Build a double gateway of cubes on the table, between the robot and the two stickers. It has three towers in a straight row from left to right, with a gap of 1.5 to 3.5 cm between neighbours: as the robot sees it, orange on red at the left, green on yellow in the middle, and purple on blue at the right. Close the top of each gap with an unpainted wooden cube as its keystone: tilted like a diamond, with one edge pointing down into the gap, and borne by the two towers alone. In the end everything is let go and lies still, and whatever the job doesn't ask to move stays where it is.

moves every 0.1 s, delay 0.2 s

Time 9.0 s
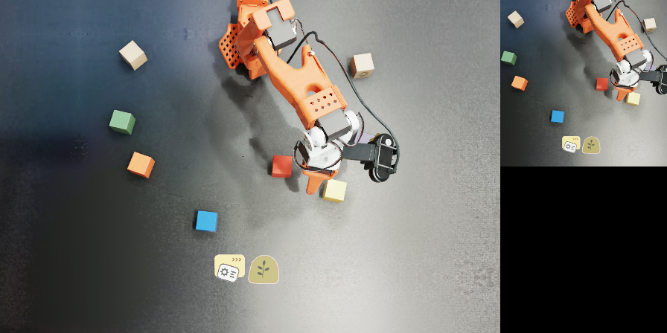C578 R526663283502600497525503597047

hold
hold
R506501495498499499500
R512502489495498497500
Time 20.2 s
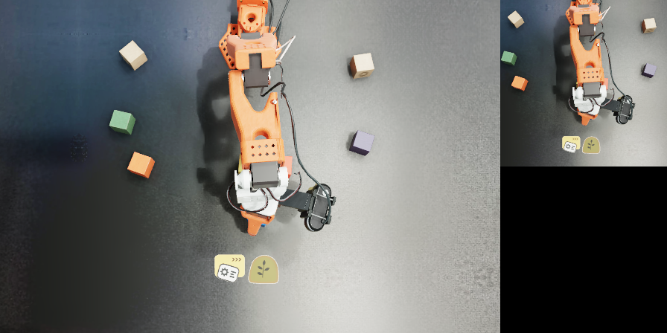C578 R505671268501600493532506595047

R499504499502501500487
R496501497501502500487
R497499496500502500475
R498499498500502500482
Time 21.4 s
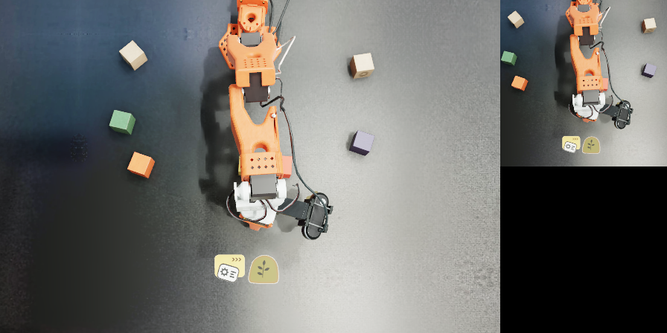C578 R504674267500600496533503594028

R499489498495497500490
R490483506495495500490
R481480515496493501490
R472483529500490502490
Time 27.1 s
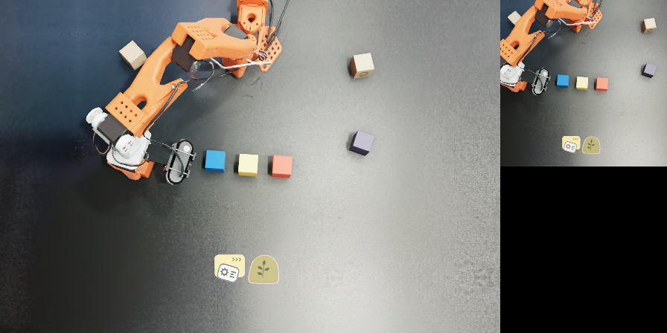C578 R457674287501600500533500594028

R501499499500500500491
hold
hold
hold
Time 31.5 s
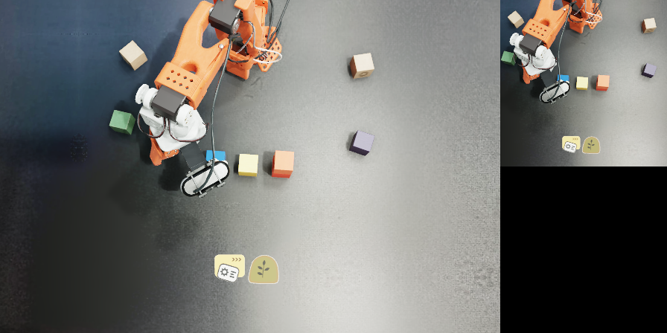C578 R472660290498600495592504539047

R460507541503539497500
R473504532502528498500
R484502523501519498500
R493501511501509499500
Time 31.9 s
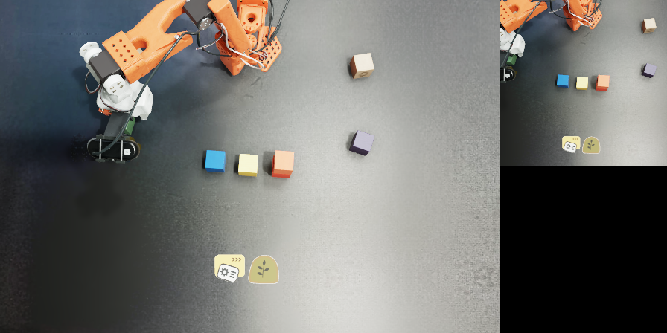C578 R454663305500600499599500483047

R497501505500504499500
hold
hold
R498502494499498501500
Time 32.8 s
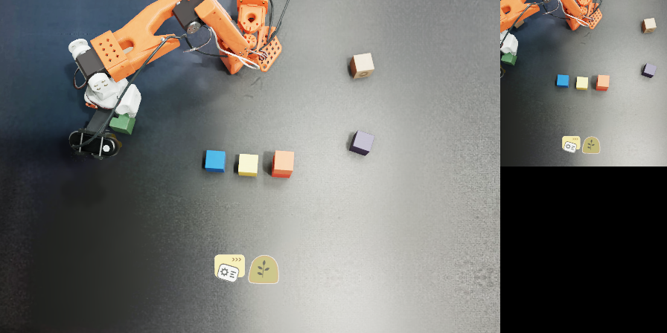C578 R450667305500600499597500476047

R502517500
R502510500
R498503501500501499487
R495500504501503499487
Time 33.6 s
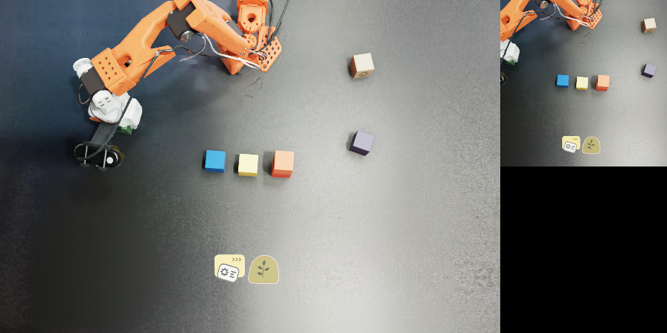C578 R448674304500600500597500477029

R499500501500501499492
R499501501500500500492
R499500501
hold
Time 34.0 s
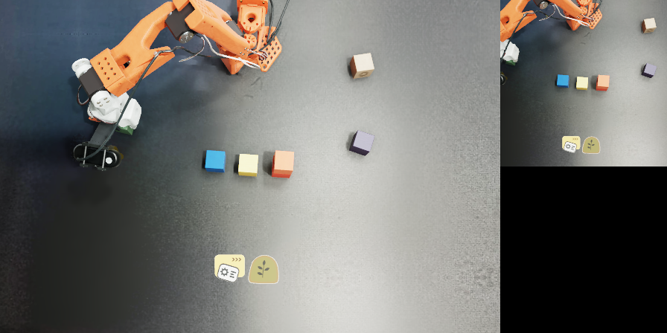C578 R448674304501600500597499476028

hold
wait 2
R501494498500497501490
R503487495499495501490
R513483486499485501490
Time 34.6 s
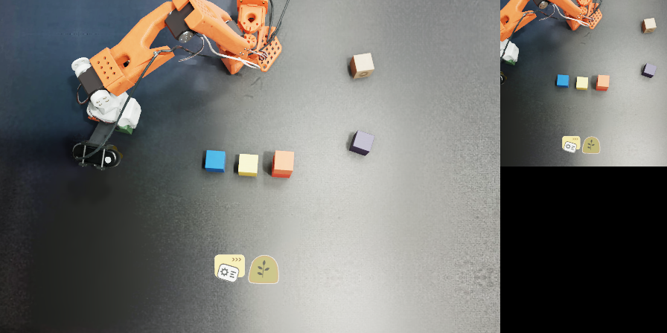C578 R448674304501600500597499476028

R521480477499474501490
R537485471500461500490
R548490470501453499490
R557492473501449499490
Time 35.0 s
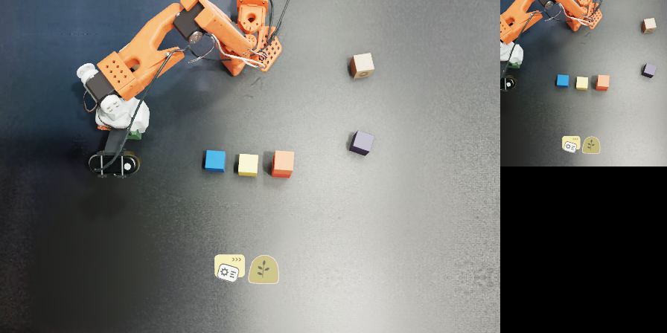C578 R455668298500600500600500501027

R558492478501449499490
R558492486500448500490
R558492492500448500490
R552494496499452500490
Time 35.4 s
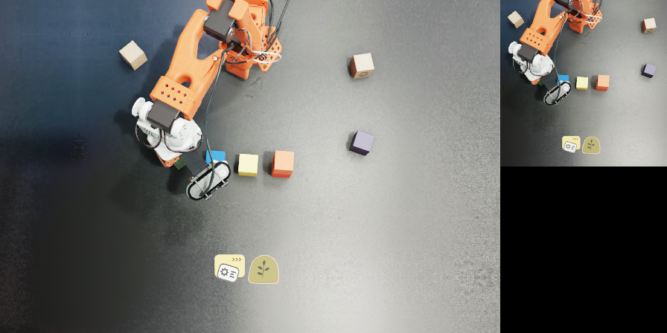C578 R477664287500600500575500567027

R548497499498456500490
R532504502498470500490
R520510503499481500490
R509510502501491500490
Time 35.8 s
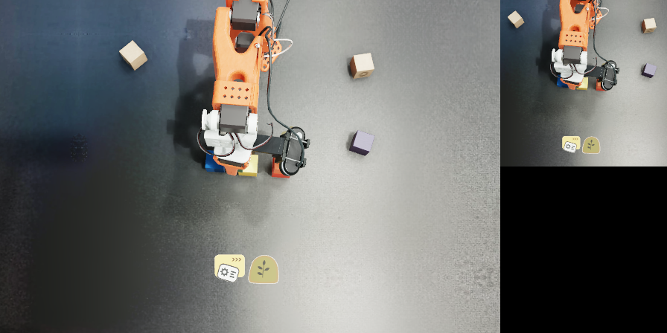C578 R497663286500600499520501598027

R504508501501496500490
R501505501
R501503501
hold
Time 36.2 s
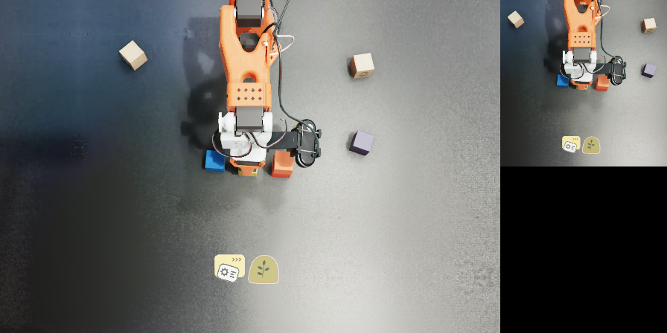C578 R500666287500600499510501600027

hold
hold
R501502500
R501503500501498500490
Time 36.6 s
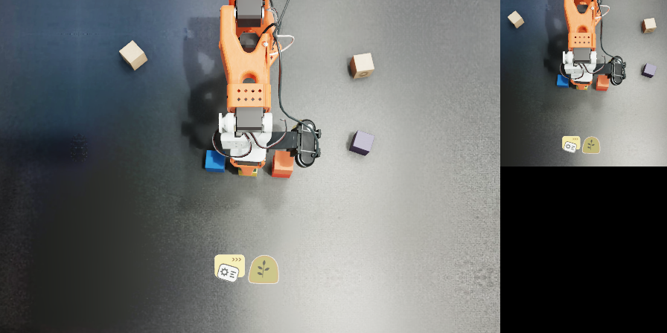C578 R500666287500600499510501600027

R501502500501499500514
R501502500501500500514
R501501500500500500511
hold
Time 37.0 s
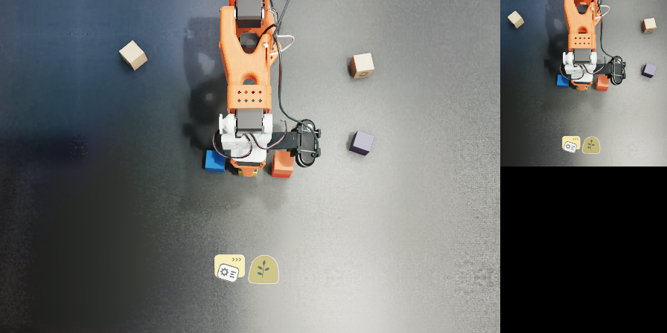C578 R500667287500600500508500600033

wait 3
R500497502
R500493505
R500483504497499500500
R501474501493499500500
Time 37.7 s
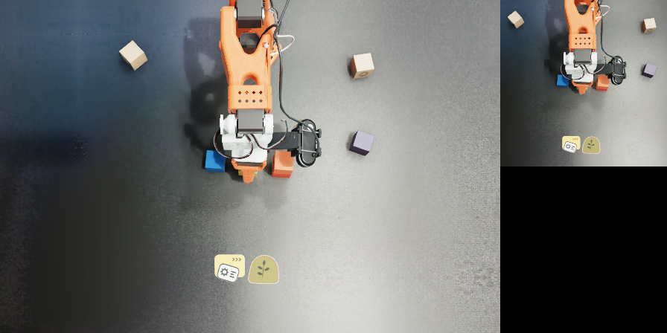C578 R500666287500600499508501600040

R511475497493491500500
R520480495494482500500
R538493495497468501507
R551502494498458501507
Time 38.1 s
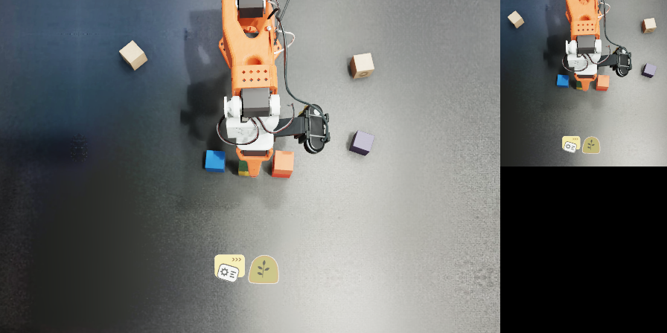C578 R503658287501600492499508600040

R559508503501453502505
R560509509501452502500
R556509519502453503500
R551509525503456504500
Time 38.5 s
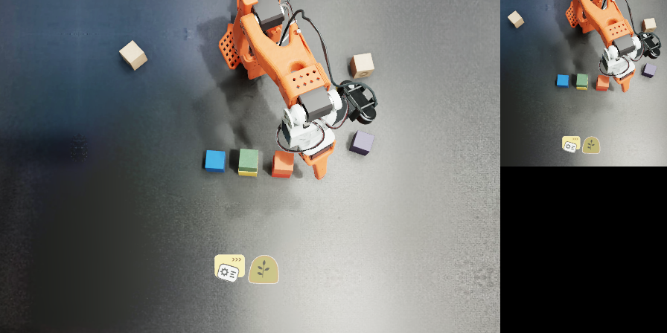C578 R524659287503600494443507582047

R536506521502469503500
R523503515502480502500
R510500507501491501500
R503500503500497500500
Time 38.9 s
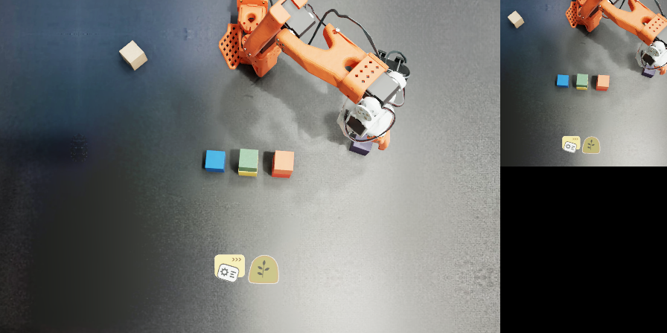C578 R543663295502600498409503541047

hold
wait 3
R499504499
R500509499501500501500
R500516499
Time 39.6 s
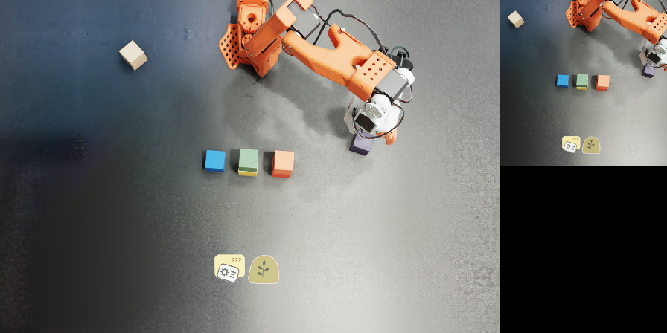C578 R545663297501600498407502536047

R499521500501500501500
R498522501
R499520500
R499514500
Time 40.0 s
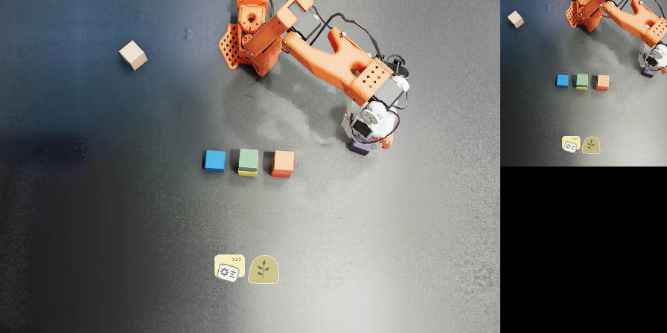C578 R545669296501600498407502536047

R499508501
R502502500501499501488
R504500499501499501488
R504499498500499500475
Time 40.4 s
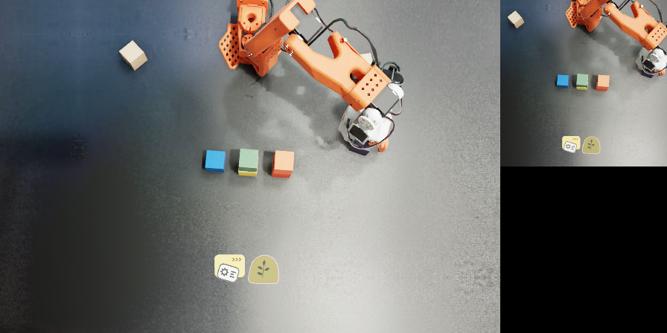C578 R545674296501600499407501536045

R503499499500499500481
R501500500500499500488
R501500500500499500492
R500499500500499500492
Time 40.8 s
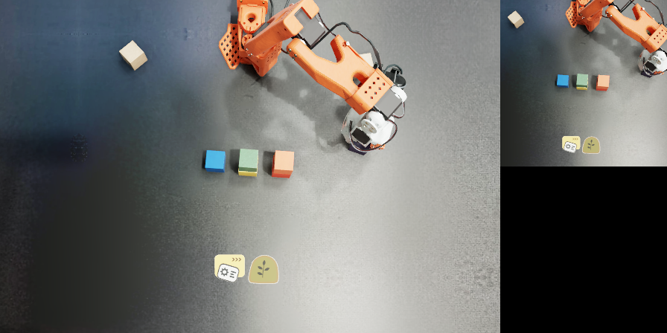C578 R545674296500600500407500536027

R500500501500500500492
R501492500499500498490
R502484499497500497490
R501472498495500494490
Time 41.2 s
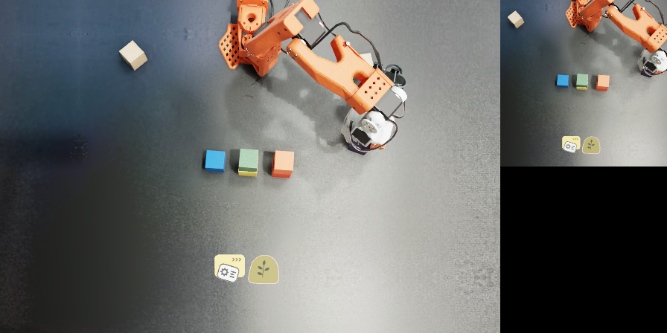C578 R545674296500600500406500535027

R500463498493501493490
R489465490494509493490
R479470482495517494490
R458482475498529497490
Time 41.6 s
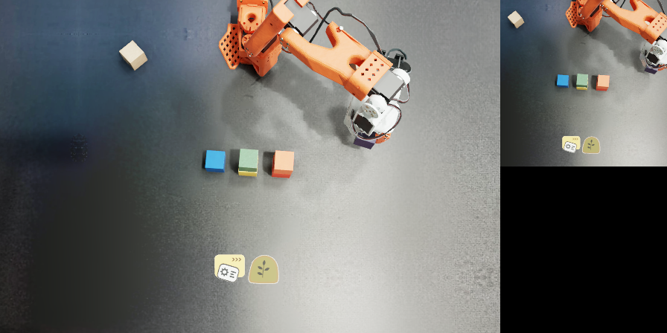C578 R545663296506600494407508536027

R444492474501536499490
R435498479502540500490
R434498485502540500490
R434497493501541499490
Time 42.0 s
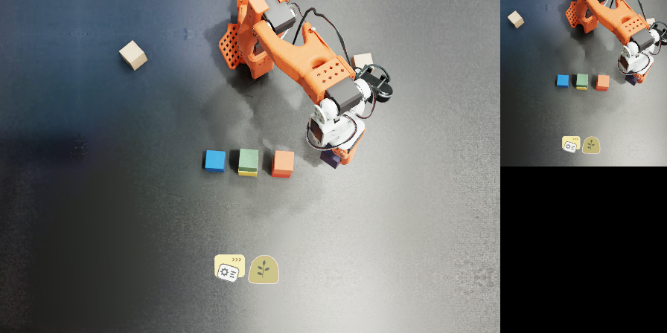C578 R528656286507599488428513568027

R434497501501541499490
R440499510502539499490
R444500515502537499490
R461510513504527499490
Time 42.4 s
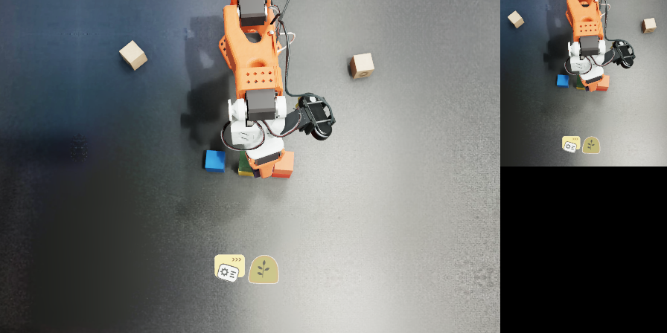C578 R504655283501599487469513594027

R476519508506518498490
R489524504507509498490
R496525503508504498490
R499518502505502498490
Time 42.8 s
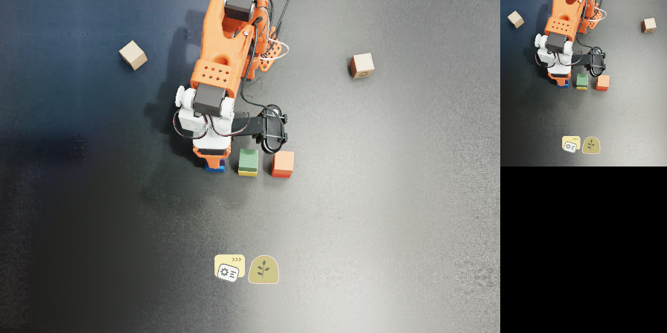C578 R487660287499600493507507600027

R499510501502502499490
R499504501
R499502501
R499502500
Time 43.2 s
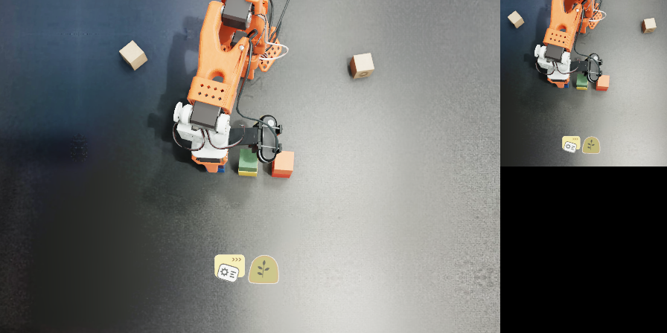C578 R487666288500600499508501600027

R499501500
hold
hold
hold
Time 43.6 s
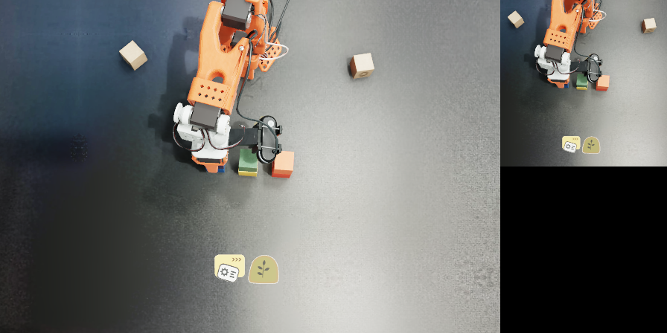C578 R487666288500600499508501600027

hold
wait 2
R499501500
R499502500
R500502500500499500514
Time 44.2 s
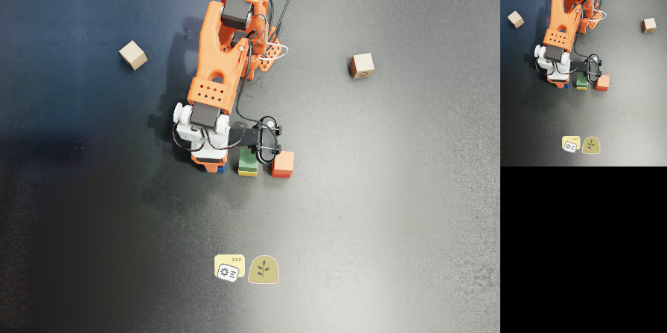C578 R487666288500600499509501600027

R500501500500499500514
R500500500500499500511
hold
hold
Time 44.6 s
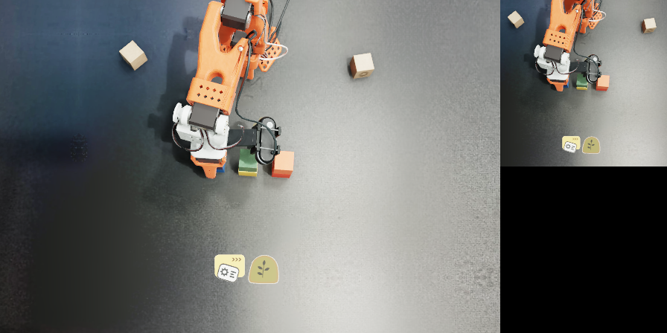C578 R486666288500600499510501600038

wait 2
R500497503
R501493505
R502482502496500501500
R503472499492500502500
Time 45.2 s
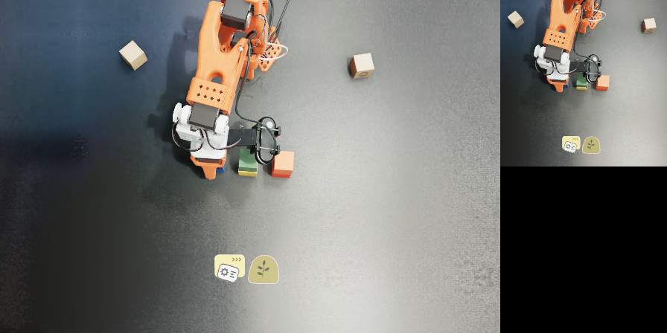C578 R486666288500600499510501600040

R515475497489500502500
R527480496488499501500
R544491497486497498508
R556500498484498494508
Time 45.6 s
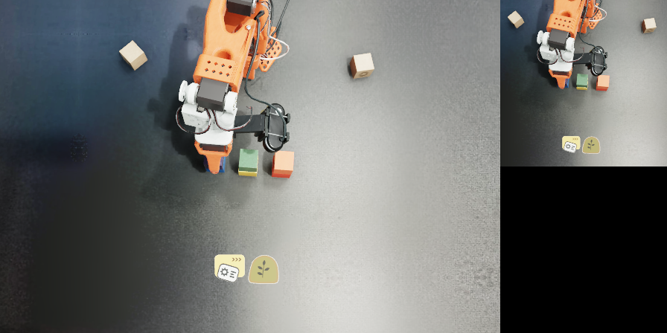C578 R490657288498599488510512599040

R561504506486496490506
R560505515489495487500
R557506525492495484500
R554506532495494481500
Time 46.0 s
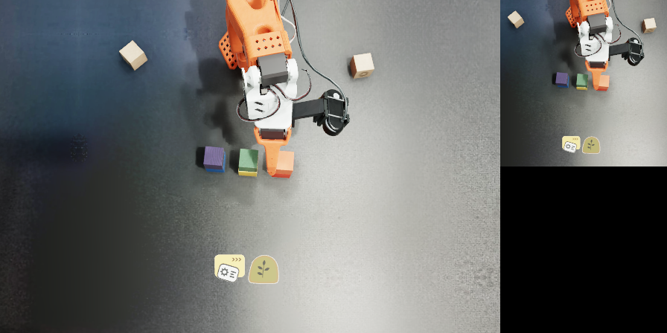C578 R512657289509595469510530595047

R549505539499494480507
R544506544502493478507
R537506549506492478505
R530506553511491479500
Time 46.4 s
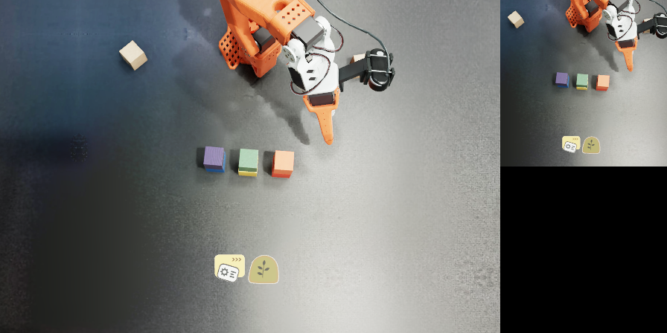C578 R534660302536587466514531594051

R522504554514491480500
R515505554516490482500
R508503540513492488500
R502502526509494493500
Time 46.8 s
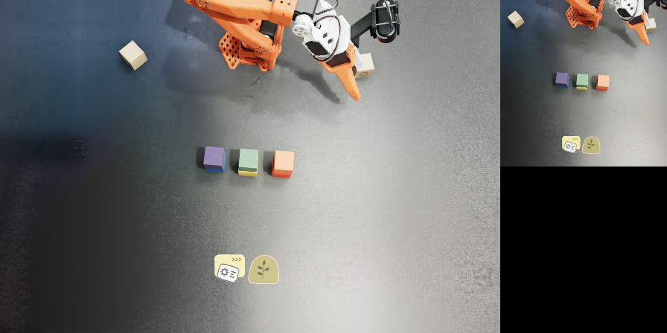C578 R545662324564576485510512599054

R501500512505497496500
R501500504
hold
hold
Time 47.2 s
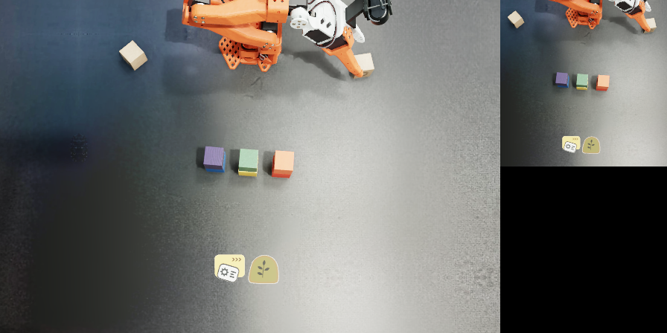C578 R547663333571571497504500600054

hold
hold
hold
hold
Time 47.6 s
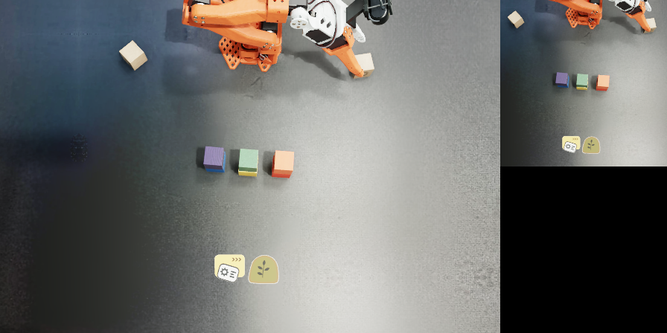C578 R547663333571570497504500600054

hold
R500505501
R501509501500500501500
R502517500
R503522500
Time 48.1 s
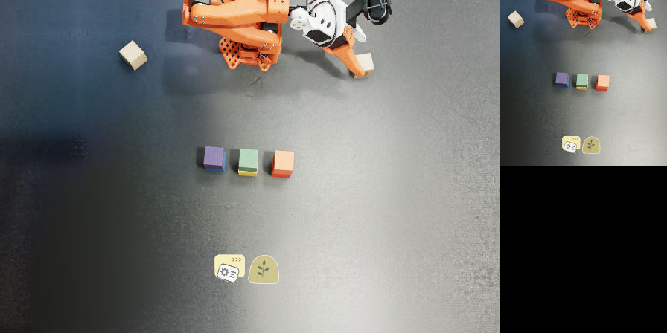C578 R547663333572569497504500600054

R502522499
R502520499
R501514500
R500509500
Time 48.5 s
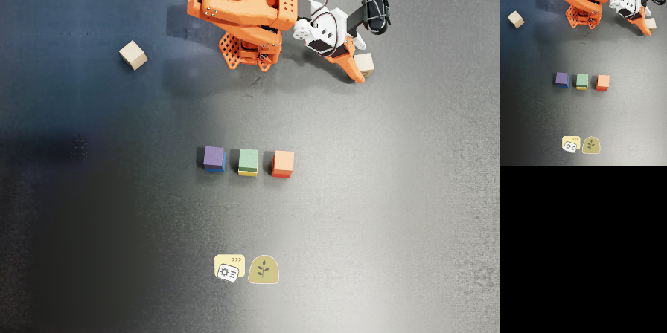C578 R549671333572569498504500600054

R500504495500503501483
R499502490500506501483
R499500492500505501469
R499500495500503500478
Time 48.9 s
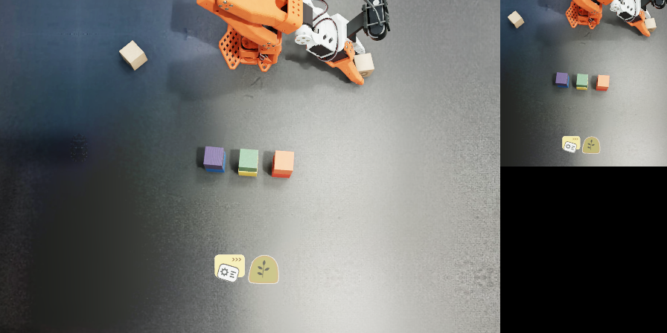C578 R549674332571570497505500600045

R500500497500501500486
R500500498500501500488
R500500499500501500488
R499500499500501501488
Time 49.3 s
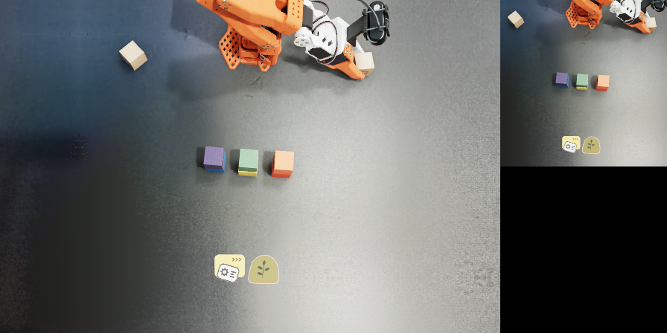C578 R549674331571570495508500600031

R500493498499500500490
R502486497498499499490
R500480485493502504490
R498475473490504507490
R488477456487507514490
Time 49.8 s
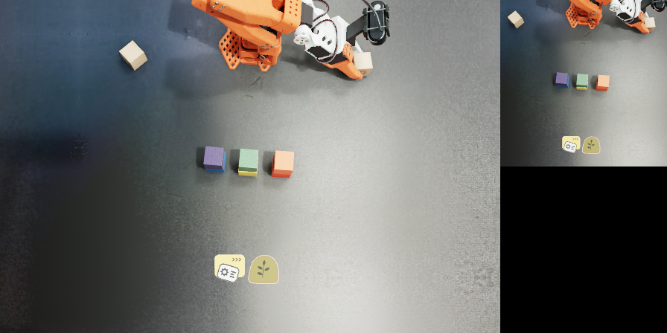C578 R548672330568573493509501600031

R480480445486508520490
R470481442489509523490
R463481446494508523490
R455481452499507522490
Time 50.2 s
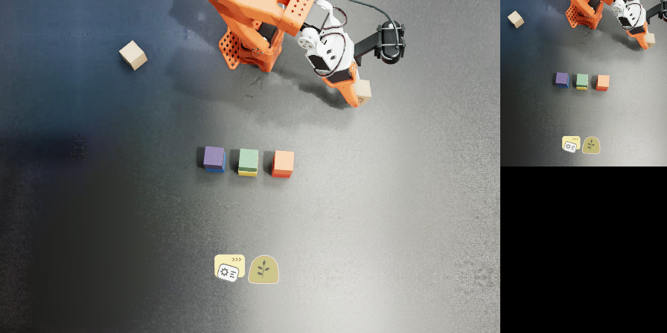C578 R542663311548584473516522596031

R449480457502506520490
R446482468506505518490
R444484475509504514490
R458494485508503509490
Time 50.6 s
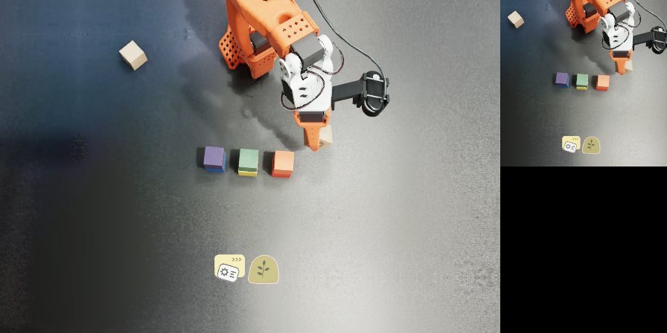C578 R523656292516594470517527595031

R471502492505502505490
R487507497502500502490
R496507498
R500504499
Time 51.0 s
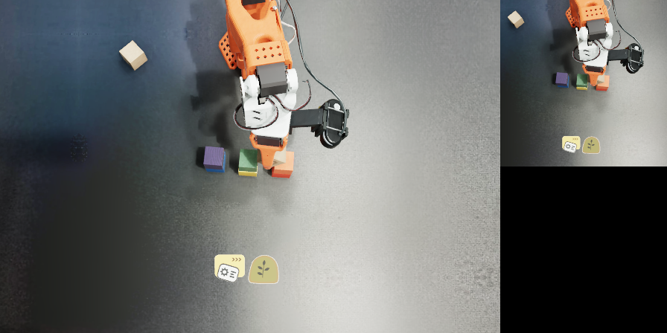C578 R507655287503598479518520596031

hold
hold
hold
R500502501502498501490
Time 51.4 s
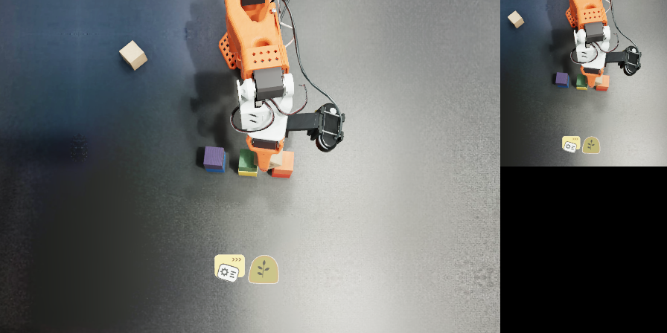C578 R507656286503598479519520596031

R500504502505498501490
R499507502508500501490
R498510502509500501490
R498507501507500501490
R499504501505500501490
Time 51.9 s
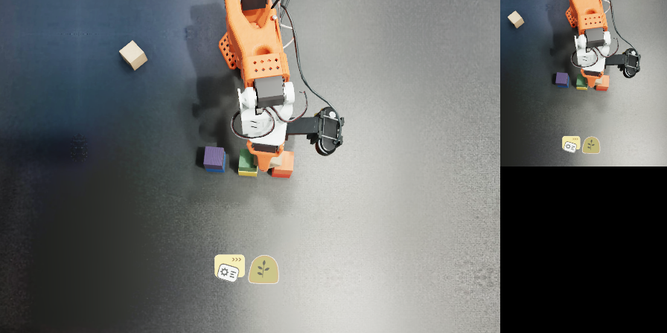C578 R506659287502599486518513598031

hold
hold
hold
hold
